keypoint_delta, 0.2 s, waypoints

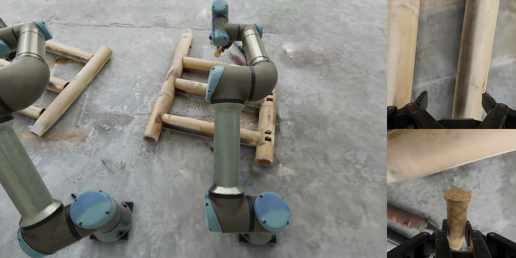R 179 878 1080, 14 95 27, -89 0 46, 29. L -754 835 797, 0 100 0, 25 0 97, 87. Camera 952, 2 85 52, 100 -2 0

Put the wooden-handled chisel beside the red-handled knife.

R500516503475499513526499487 L500500500502500504499500495
